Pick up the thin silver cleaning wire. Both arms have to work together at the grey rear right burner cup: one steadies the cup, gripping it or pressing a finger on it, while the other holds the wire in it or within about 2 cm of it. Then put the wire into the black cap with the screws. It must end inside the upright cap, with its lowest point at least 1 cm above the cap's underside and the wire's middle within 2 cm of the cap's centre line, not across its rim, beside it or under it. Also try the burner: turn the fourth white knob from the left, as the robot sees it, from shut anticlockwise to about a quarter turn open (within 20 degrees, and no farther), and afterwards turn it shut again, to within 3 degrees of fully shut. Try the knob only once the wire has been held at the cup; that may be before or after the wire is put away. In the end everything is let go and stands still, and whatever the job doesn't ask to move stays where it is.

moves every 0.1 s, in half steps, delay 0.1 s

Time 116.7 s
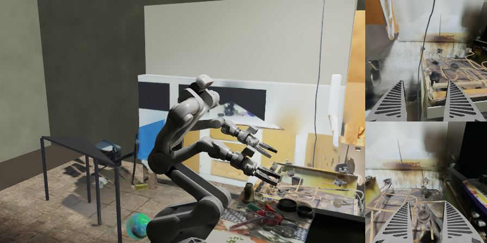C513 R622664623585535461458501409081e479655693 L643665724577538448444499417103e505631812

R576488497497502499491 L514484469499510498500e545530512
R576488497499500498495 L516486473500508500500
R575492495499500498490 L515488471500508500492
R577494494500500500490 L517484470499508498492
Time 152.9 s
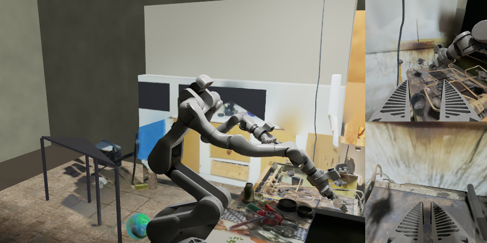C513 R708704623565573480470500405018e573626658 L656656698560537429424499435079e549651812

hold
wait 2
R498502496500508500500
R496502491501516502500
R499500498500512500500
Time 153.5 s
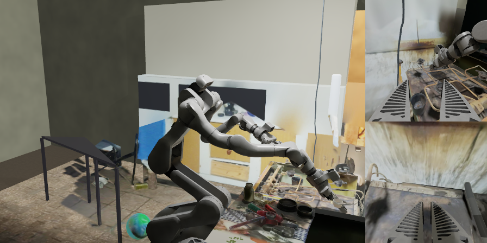C513 R706706622563574477466500406018e573625658 L656656698560537429424499435079e549651812

R504496500500508500500
R503498496500508500500
R505498496499508498500
R500500500500500500500
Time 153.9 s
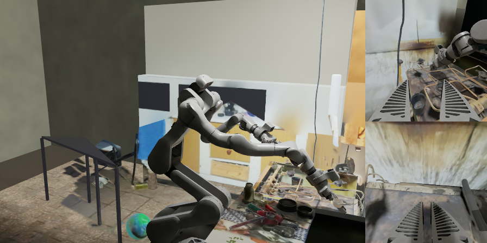C513 R705707621561574473460500408018e574624660 L656656698560537429424499435079e549651812

R500500500500500500500
R497506495
hold
R504502503
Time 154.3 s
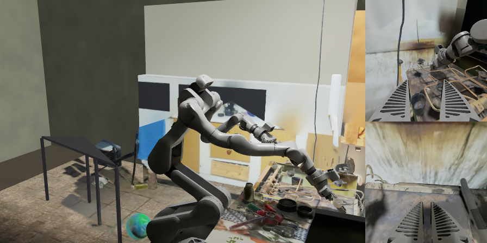C513 R705705621561574474461500408018e574624660 L656656698560537429424499435079e549651812

R506500504
R508494503
R507500501e506490504
R508494503
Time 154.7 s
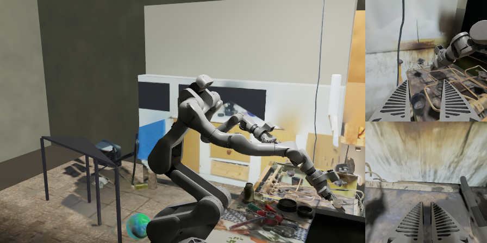C513 R705706622560575473460499409018e574624661 L656656698560537429424499435079e549651812

R509500500e505490502
R510496502
R512500501e508488503
R514498502e508486503
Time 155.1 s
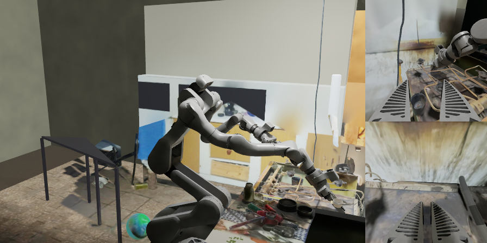C513 R704706621560575473459500409018e574624661 L656656698560537429424499435079e549651812

R512492503
R505494502
R505494502
R504494500
R504494500
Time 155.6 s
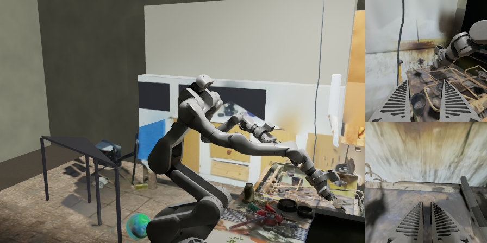C513 R705706622560575473459500409018e575623661 L656656698560537429424499435079e549651812

R503496501
hold
hold
hold
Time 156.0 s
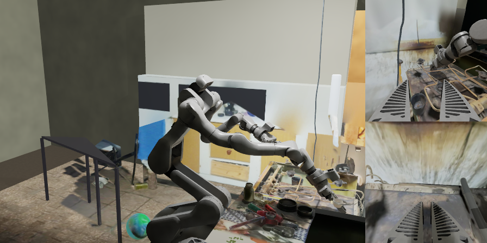C513 R705705622561574473460500409018e575623661 L656656698560537429424499435079e549651812

hold
R502502499
R501502497
R504496494499502498496
R504496494
R502498495
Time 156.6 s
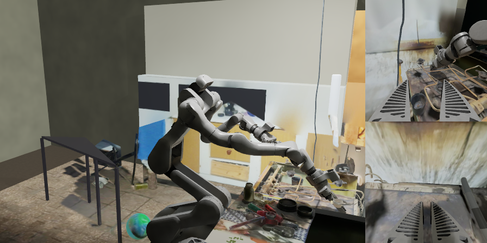C513 R706706622561574473460500409016e575623661 L656656698560537429424499435079e549651812

R502500495
R500502496
hold
R502500499
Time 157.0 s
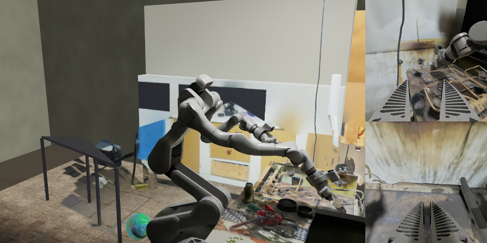C513 R706706621561574472459500409015e575623661 L656656698560537429424499435079e549651812

R502502499
R502504499
R500500500
R500500500
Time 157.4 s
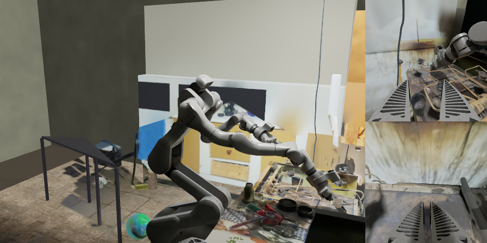C513 R706706621561574472459500409015e575622661 L656656698560537429424499435079e549651812

R497504499
R496506497
R500500500500500500494
R500500500500500500494
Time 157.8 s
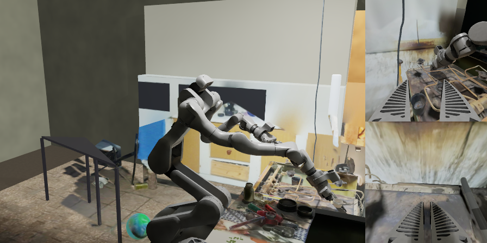C513 R706707621561574472459500409013e575622661 L656656698560537429424499435079e549651812

hold
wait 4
R500502500
hold
hold
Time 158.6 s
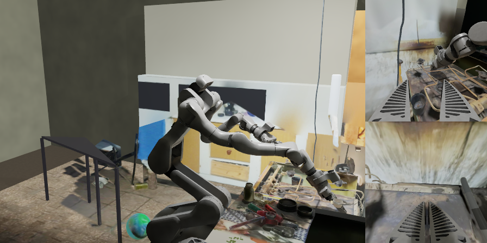C513 R706707621561574472459500409007e575622661 L656656698560537429424499435079e549651812

hold
hold
R500500500500500500492
R500500500500500500492
hold
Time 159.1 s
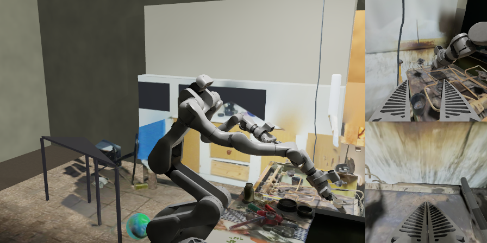C513 R706707621561574472459500409000e575622661 L656656698560537429424499435079e549651812

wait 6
R500500500
R500502500
hold
hold
hold
hold
R501498502
R501496502
R500494500
R500490500
